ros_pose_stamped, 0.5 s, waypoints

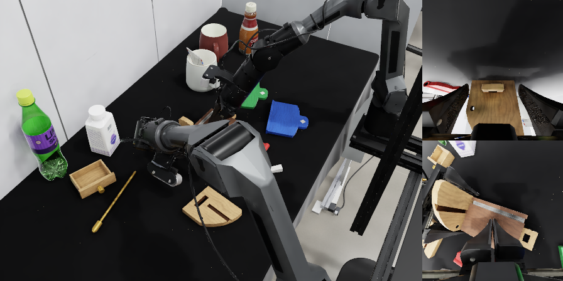R 367 -53 51, 41 36 -84, 26 -93 -27, 0. L 376 32 22, -6 -65 -76, 99 -10 1, 99. Camera -2 635 787, 33 -61 -72, -88 -48 0
right_pose: {position: {x: 0.3665, y: -0.0534, z: 0.0513}, orientation: {x: -0.954, y: -0.097, z: -0.230, w: 0.166}}
right_gripper: {position: 0.0000}
left_pose: {position: {x: 0.3755, y: 0.0318, z: 0.0225}, orientation: {x: 0.697, y: 0.627, z: -0.255, w: 0.234}}
left_gripper: {position: 0.0991}

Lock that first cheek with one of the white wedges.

right_pose: {position: {x: 0.3599, y: -0.0572, z: 0.0364}, orientation: {x: -0.960, y: -0.102, z: -0.211, w: 0.154}}
left_pose: {position: {x: 0.3775, y: 0.0690, z: 0.0611}, orientation: {x: 0.724, y: 0.616, z: -0.208, w: 0.229}}
left_gripper: {position: 0.0997}
